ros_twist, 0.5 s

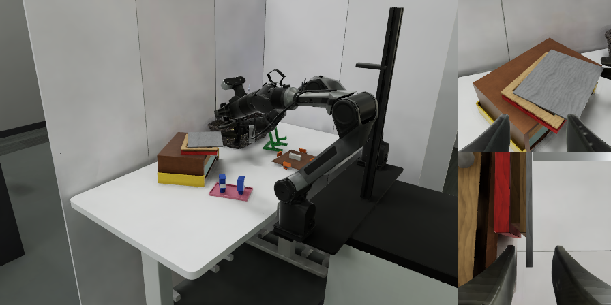R 481 40 138, 40 92 -1, 1 0 100, 26. L 295 239 291, 87 -25 -42, -28 -96 0, 37. Camera -441 1112 636, 59 -71 -38, -77 -64 1

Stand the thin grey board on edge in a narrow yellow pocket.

right_twist: {linear: {x: 0.001, y: -0.001, z: 0.010}, angular: {x: 0.03, y: -0.02, z: 0.01}}
right_gripper: {position: 0.026}
left_twist: {linear: {x: 0.000, y: 0.000, z: 0.000}, angular: {x: 0.00, y: 0.00, z: 0.00}}
left_gripper: {position: 0.039}
